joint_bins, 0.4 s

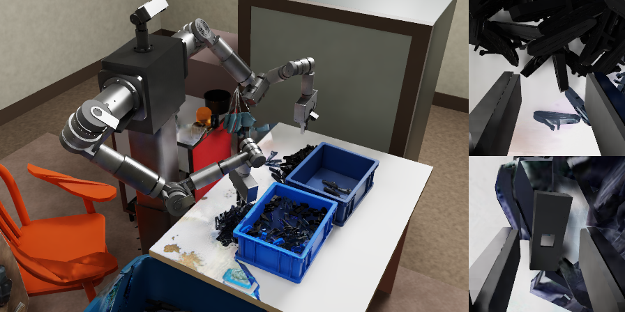R joints 139 -106 -128 -59 31 107 -2, 353 22 32, -13 12 -98, 73 -67 -18, 26. L joints -127 -74 122 -102 -37 122 -34, 507 395 183, 1 0 -100, -12 -99 0, 28. Camera 874 -1473 1332, -28 78 -56, 94 34 0

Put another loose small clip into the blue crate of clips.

130 131 116 128 139 123 135 82 128 128 128 128 128 128 128 93
